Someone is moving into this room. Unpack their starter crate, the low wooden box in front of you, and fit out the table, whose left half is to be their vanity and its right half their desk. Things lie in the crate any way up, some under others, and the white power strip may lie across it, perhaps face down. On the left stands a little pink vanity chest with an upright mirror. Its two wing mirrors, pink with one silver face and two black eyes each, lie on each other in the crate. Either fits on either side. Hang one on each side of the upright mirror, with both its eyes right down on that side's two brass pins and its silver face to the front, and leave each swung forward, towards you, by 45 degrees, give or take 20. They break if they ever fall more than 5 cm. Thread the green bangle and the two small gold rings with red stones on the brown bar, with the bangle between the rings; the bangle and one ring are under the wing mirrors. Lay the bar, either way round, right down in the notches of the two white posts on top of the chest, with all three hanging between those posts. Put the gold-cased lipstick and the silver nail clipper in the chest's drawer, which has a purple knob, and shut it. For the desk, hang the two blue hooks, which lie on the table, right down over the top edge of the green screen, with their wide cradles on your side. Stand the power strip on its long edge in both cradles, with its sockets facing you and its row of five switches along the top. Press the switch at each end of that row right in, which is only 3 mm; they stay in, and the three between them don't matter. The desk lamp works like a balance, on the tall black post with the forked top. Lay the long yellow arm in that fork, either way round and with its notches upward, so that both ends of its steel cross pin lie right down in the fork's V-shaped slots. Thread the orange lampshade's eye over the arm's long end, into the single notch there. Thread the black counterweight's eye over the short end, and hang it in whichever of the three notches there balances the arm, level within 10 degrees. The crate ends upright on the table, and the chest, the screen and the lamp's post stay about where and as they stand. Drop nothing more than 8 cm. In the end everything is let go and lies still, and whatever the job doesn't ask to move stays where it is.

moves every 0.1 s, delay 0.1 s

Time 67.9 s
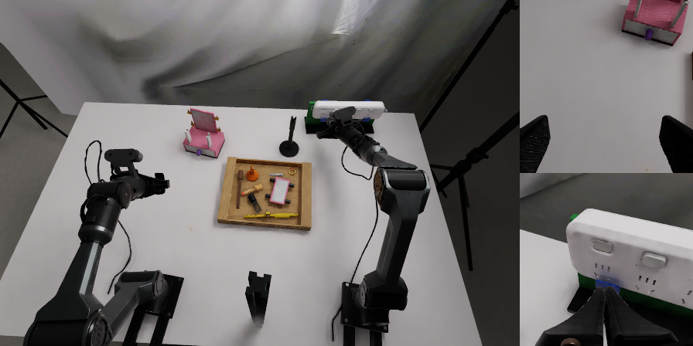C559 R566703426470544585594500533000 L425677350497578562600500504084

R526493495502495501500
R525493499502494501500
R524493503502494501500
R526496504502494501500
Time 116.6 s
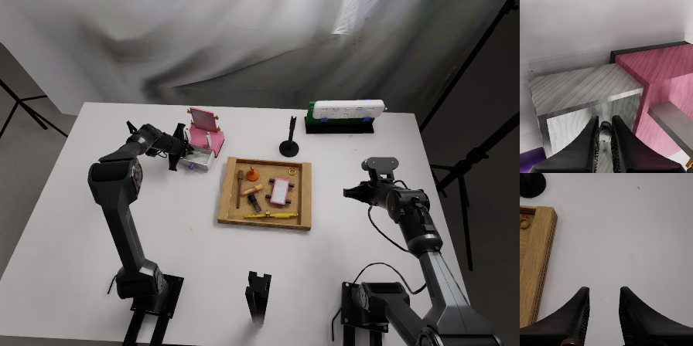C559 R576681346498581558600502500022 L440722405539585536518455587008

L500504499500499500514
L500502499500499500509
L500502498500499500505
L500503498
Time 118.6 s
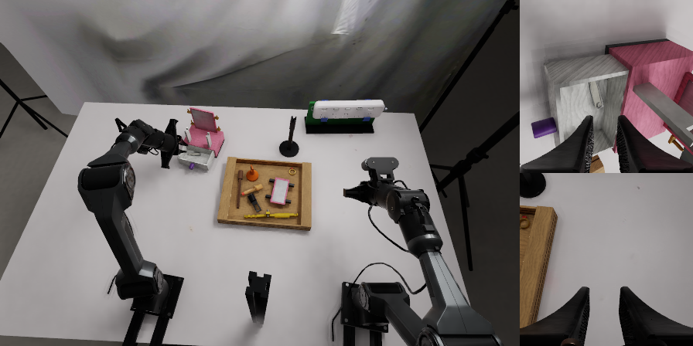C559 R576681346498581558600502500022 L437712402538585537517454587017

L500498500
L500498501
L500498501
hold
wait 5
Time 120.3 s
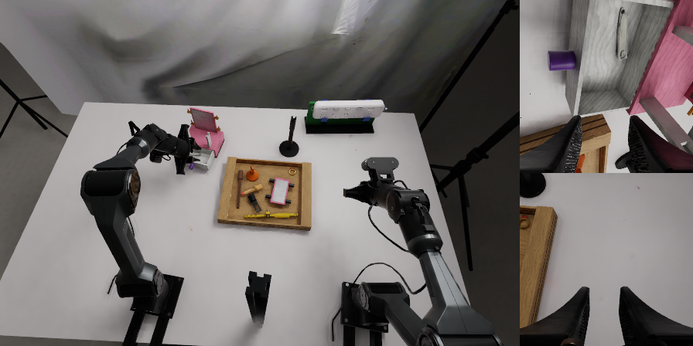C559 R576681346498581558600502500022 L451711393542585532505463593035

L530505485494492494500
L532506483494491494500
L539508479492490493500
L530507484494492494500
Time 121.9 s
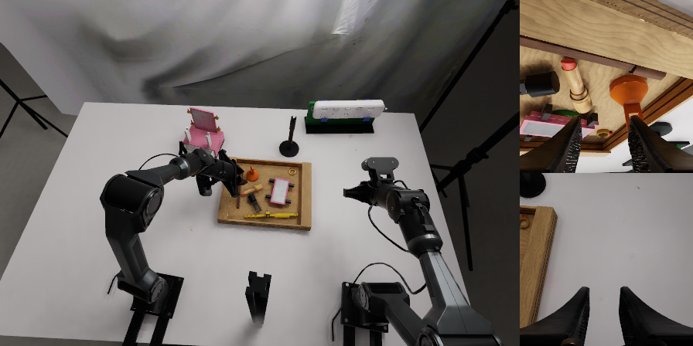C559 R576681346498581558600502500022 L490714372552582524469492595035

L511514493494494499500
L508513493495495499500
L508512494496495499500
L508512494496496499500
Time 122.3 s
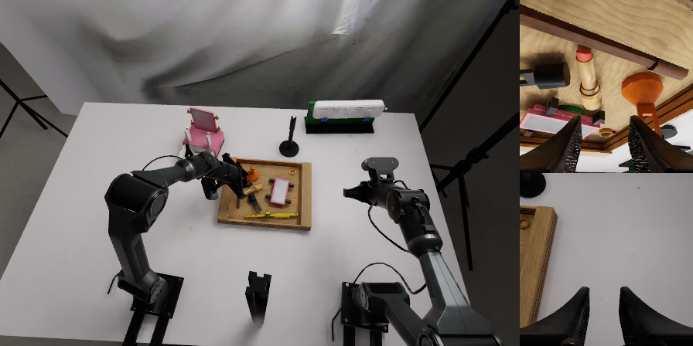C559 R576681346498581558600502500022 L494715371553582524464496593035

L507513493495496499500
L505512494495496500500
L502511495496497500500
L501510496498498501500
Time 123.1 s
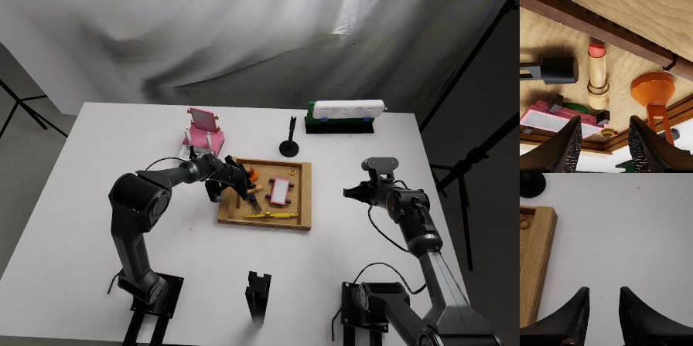C559 R576681346498581558600502500022 L496717369553582523460500592035

L500505497
L500503499
hold
hold
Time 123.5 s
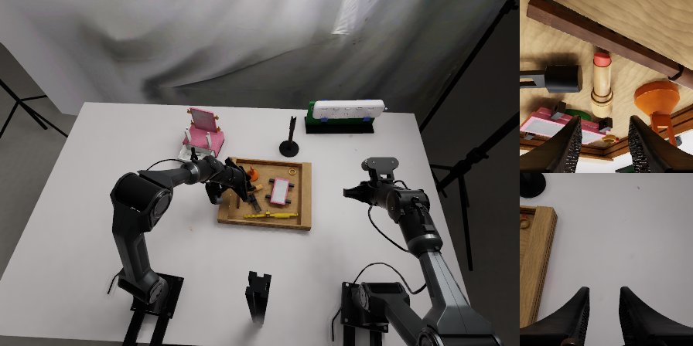C559 R576681346498581558600502500022 L496718369552582522460501592035

hold
hold
L506507502
L511514503
L513516504
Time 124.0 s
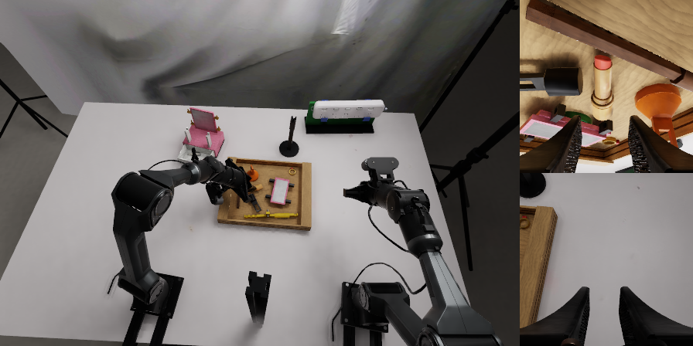C559 R576681346498581558600502500022 L497720368552583522460501592035

L513512506
L511506508
L510504508501500498500
L508503508
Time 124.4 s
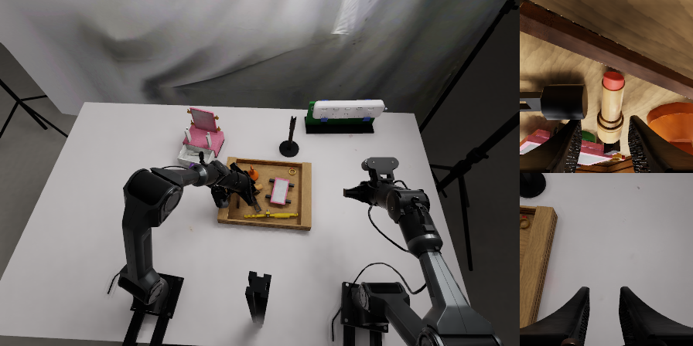C559 R576681346498581558600502500022 L500726368551583521460502591035

L508503507
L508502507
L508502507
L507501507
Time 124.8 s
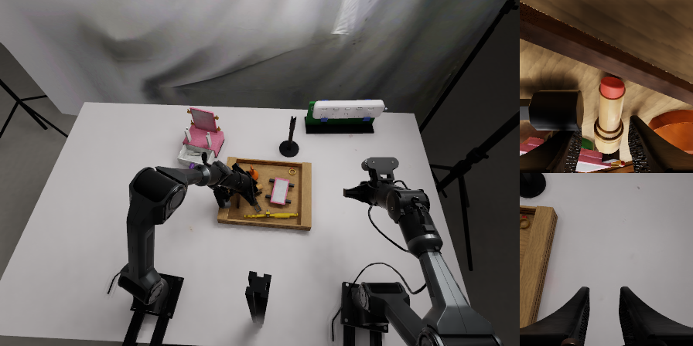C559 R576681346498581558600502500022 L501728369552583521459502591035

L505500505
L504500504
L503500503
L502500503
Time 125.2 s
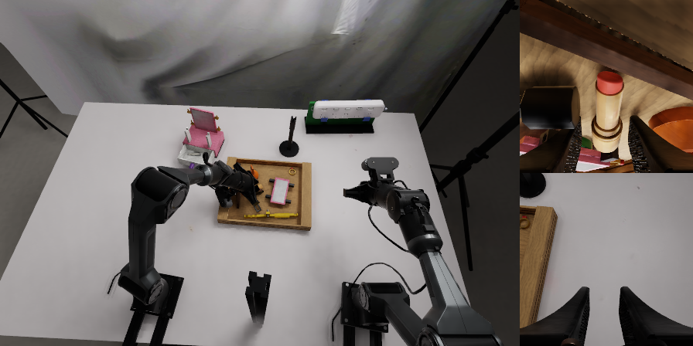C559 R576681346498581558600502500022 L502728370552582522459501591035

L502500503
L502500503
L501500502
hold
hold
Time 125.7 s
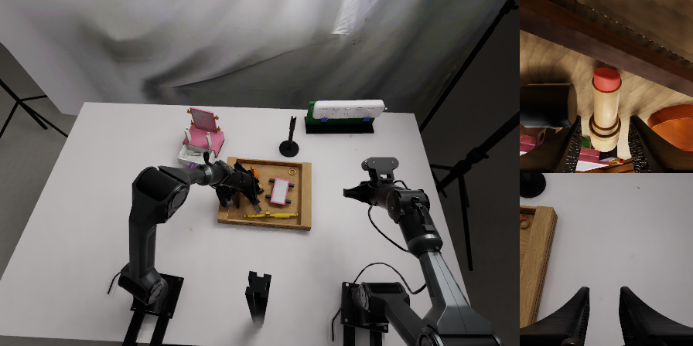C559 R576681346498581558600502500022 L503728371553582522460501591035

hold
L500500500500500500465
L500500500500500500465
L500500499500500500480
L500500499500500500481
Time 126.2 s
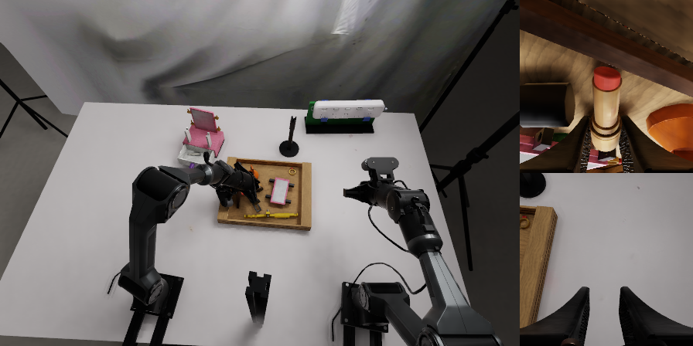C559 R576681346498581558600502500022 L503728371553582523459501591021

L500500499500500500481
L500484499
L499468499
L491453502502503501490
L484442505505507501490
L472452510506509503490
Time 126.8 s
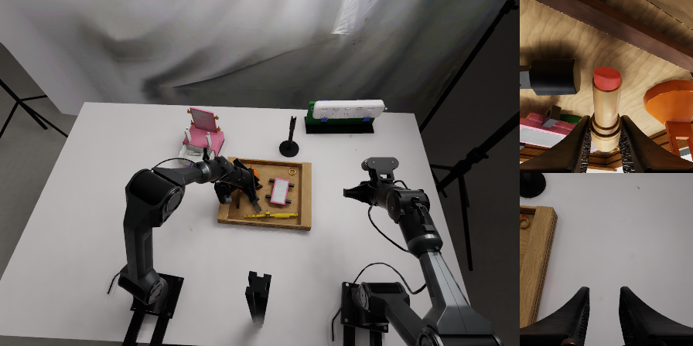C559 R576681346498581558600502500022 L502720371552583522461500592021

L463466514506509504490
L459476516506510505490
L471483511504508504490
L471486513505507504490
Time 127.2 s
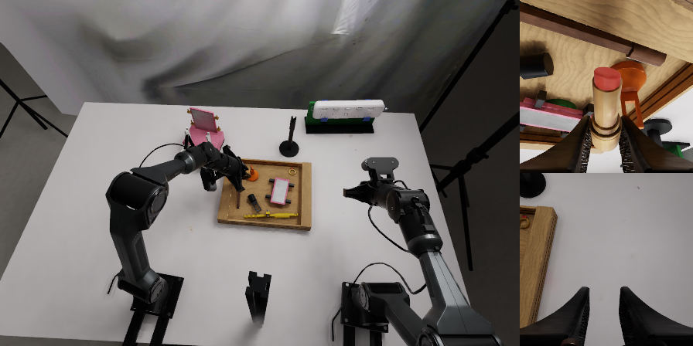C559 R576681346498581558600502500022 L491711376551584521470494595021

L468488516505507505490
L463489520506508505490
L470490516505506504490
L470495516504507505490
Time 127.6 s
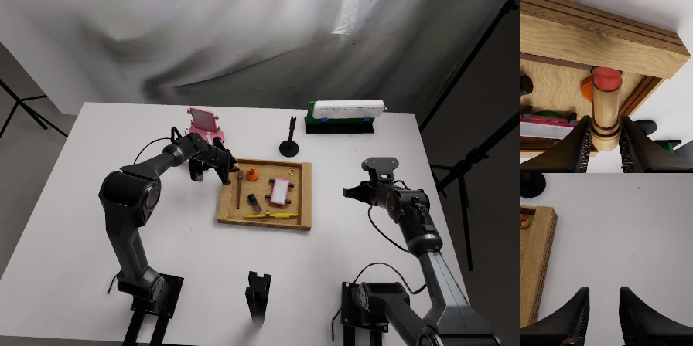C559 R576681346498581558600502500022 L482709381549585522477489597021

L467497517504507506490
L462498520504508506490
L470497516503506505490
L470499516504506505490
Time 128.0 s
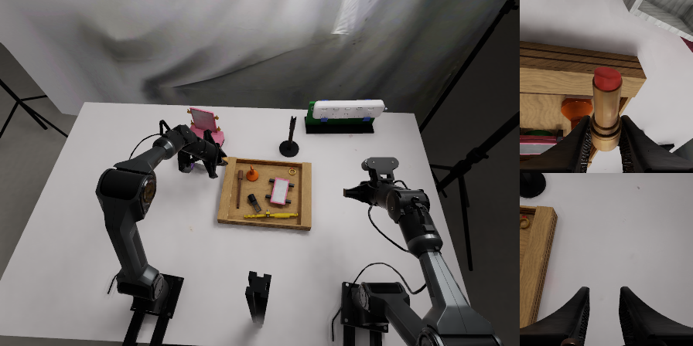C559 R576681346498581558600502500022 L472709387546586522484484597021

L467500518504507506490
L465501520504508506490
L470500516503506505490
L475502513503506505490
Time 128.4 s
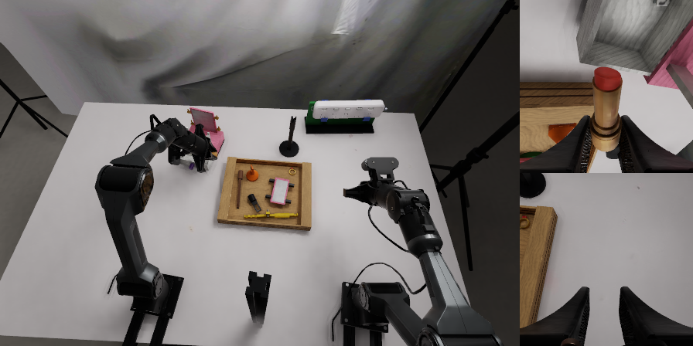C559 R576681346498581558600502500022 L463710393543587522491480598021

L479503512503506505490
L482504511503506505490
L484503510503505504490
L485501508502504504490
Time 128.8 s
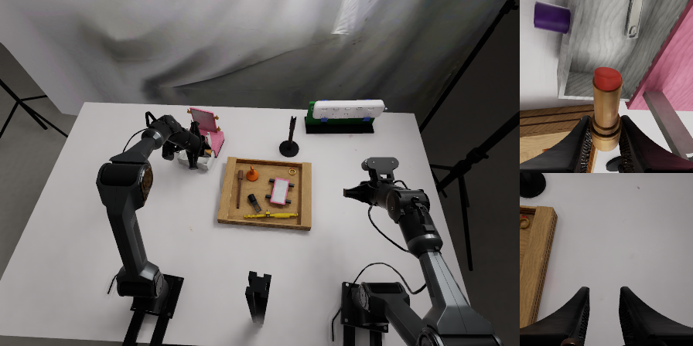C559 R576681346498581558600502500022 L458713397541589522498477597021

L487500507502504503490
L488499506502503503490
L489499506502503502490
L489498506502503502490
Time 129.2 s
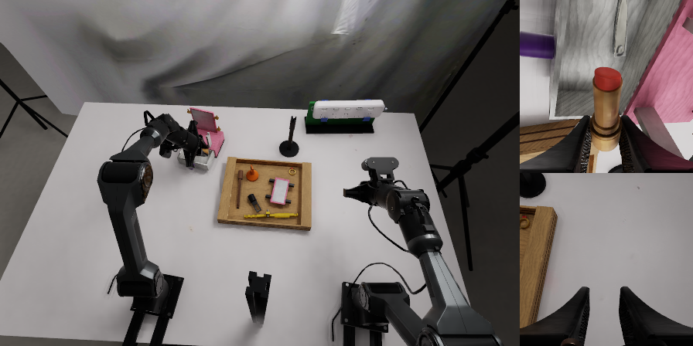C559 R576681346498581558600502500022 L455715400540589522502476597021

L489498506501503502490
L491497504501502502490
L493496502
L495495501
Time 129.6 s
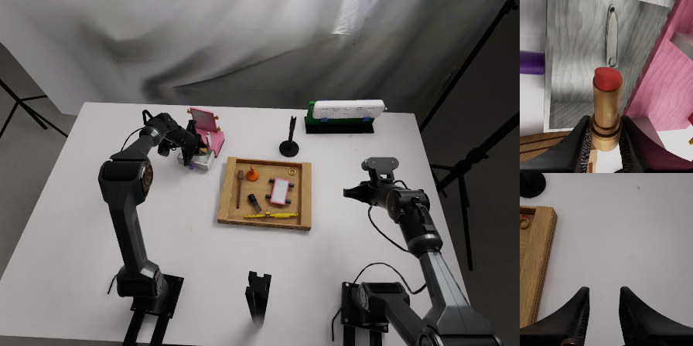C559 R576681346498581558600502500022 L453716401539590521504475597021

L495495501
L495495501
L496496501
L498496501
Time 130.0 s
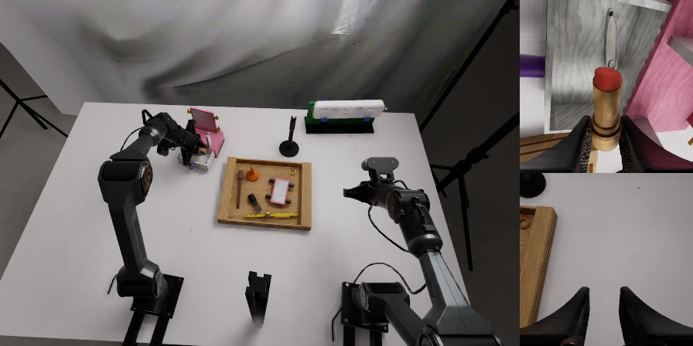C559 R576681346498581558600502500022 L452716401539590521505475597021

L499497501
L500497500
L500497500
L500498500
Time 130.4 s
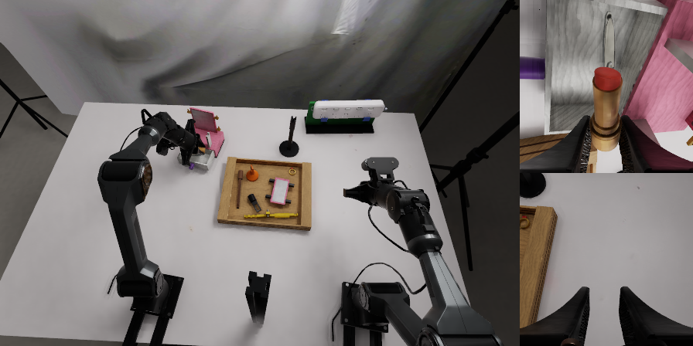C559 R576681346498581558600502500022 L452715401538590521505475597021

hold
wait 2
L500507500
L500515500
L500522500
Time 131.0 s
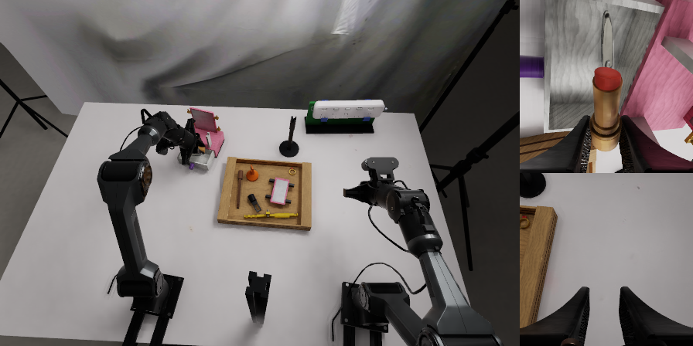C559 R576681346498581558600502500022 L452715401538590522506474597021

L501527499
L501530500
L501529500
L500521500
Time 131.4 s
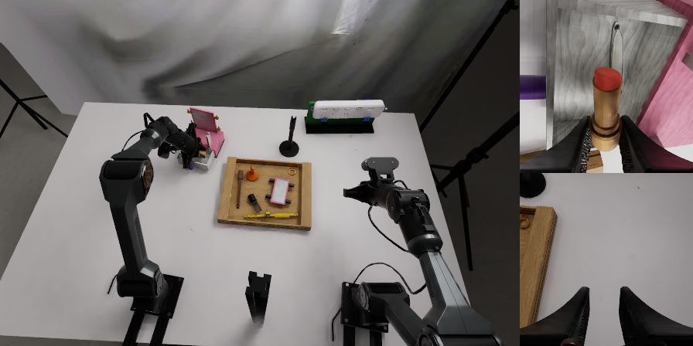C559 R576681346498581558600502500022 L452721401538590521507475596021

L501514500
L500509500499498500514
L500507500499498500509
L501507500499498499506
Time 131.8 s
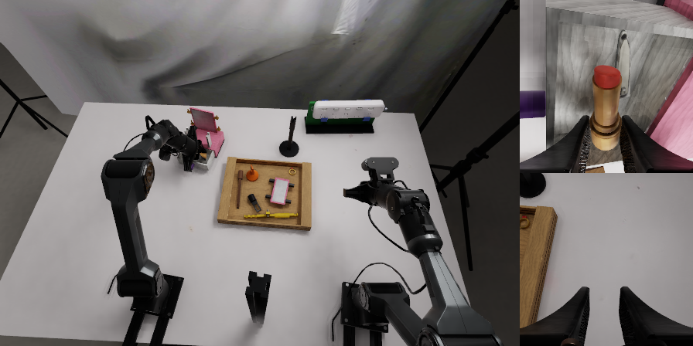C559 R576681346498581558600502500022 L452724401538590521507474596026

L501507500
L501506499
L501505499
L501503499
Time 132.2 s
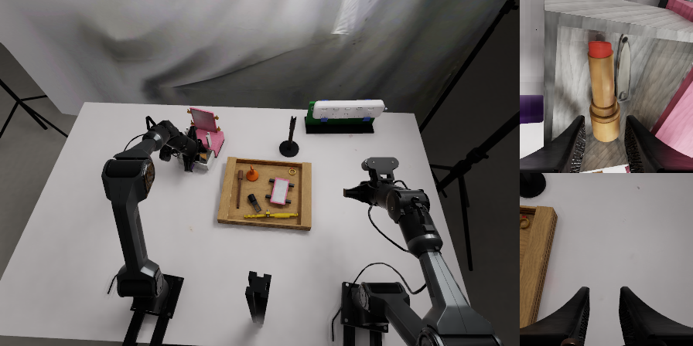C559 R576681346498581558600502500022 L452725401538590522506474596029

L500503498
L497490496
L494477494
L491465492
L489456492
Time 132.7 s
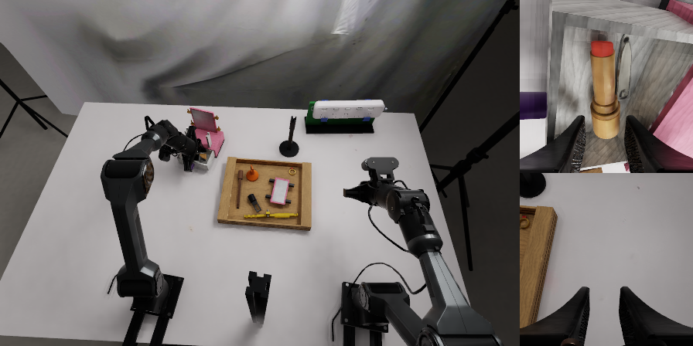C559 R576681346498581558600502500022 L451723401539590521504475597029

L492467495
L495479498
L497488501
L498490501
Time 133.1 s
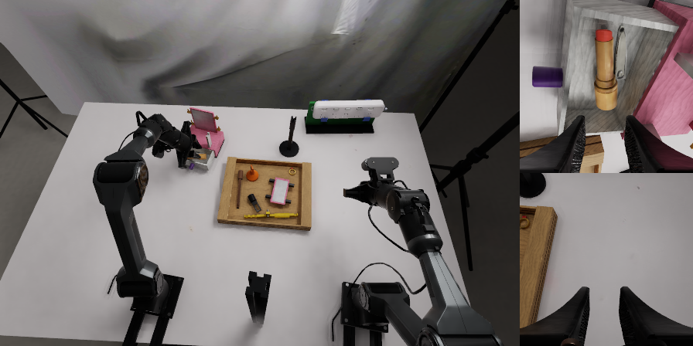C559 R576681346498581558600502500022 L449715399539590521504476597029

L498490502
L498490502
L499491502
L499494502
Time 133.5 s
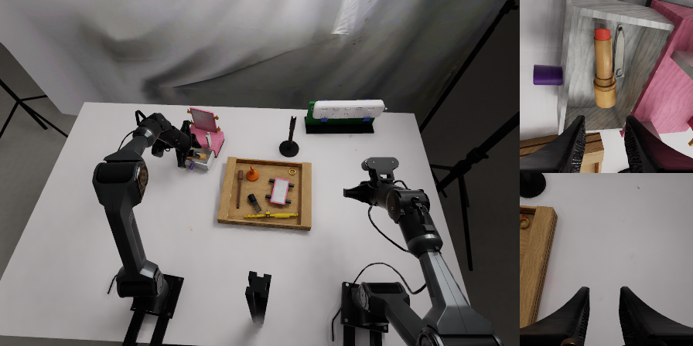C559 R576681346498581558600502500022 L449714399539590521505476597029

L500497501
hold
hold
hold
L500501497504506505471
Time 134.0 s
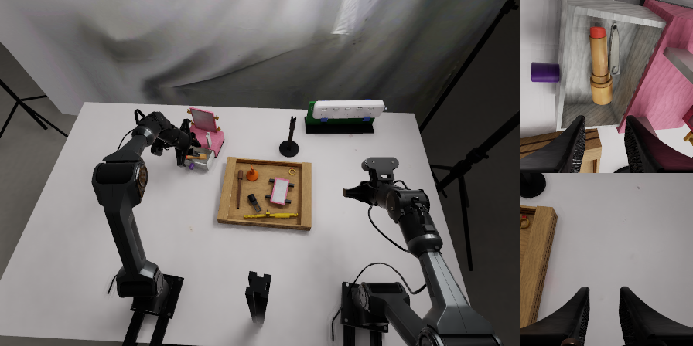C559 R576681346498581558600502500022 L449713399539590521505475597029

L501502494507512510471
L501505491510516514486
L503507491511518516500
L503508491511518516500
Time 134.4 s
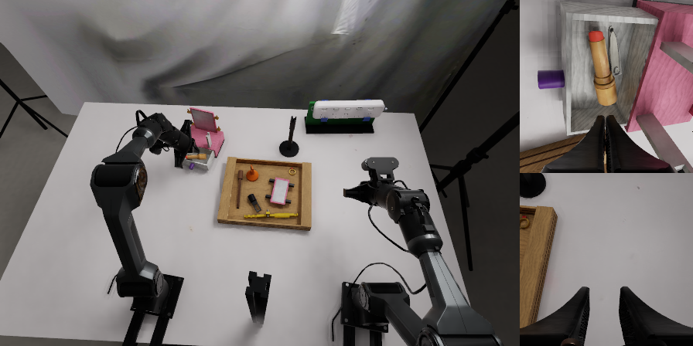C559 R576681346498581558600502500022 L448712397533592524518469594000

L502507492512518516500
L502507492512519515500
L502506492512519515500
L502506493511519515500
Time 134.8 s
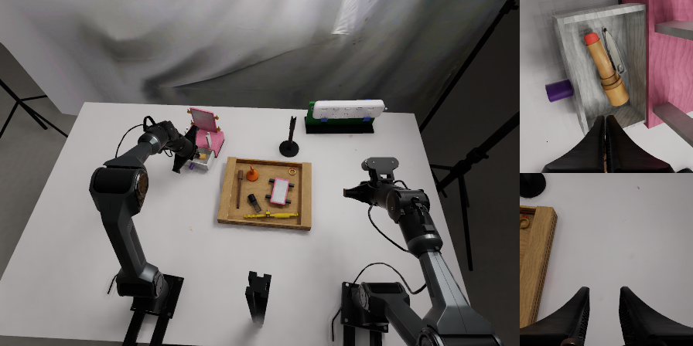C559 R576681346498581558600502500022 L448714394524593530541463583000

L502506493511519516500
L501507493512519516500
L501507493512519515500
L501506493512519515500
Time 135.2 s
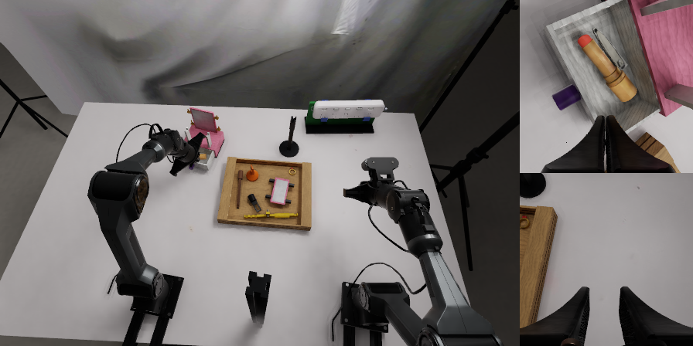C559 R576681346498581558600502500022 L448715392516592537562462568000

L502506493512520515500
L502505493512520515500
L502505493512520515500
L502506494512520514500
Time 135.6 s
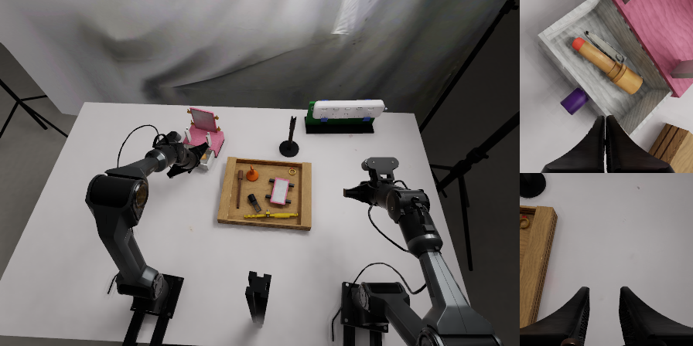C559 R576681346498581558600502500022 L448716389511589545580466549000

L503506494512521514500
L503506494512521513500
L503506494512521513500
L502507494512521513500
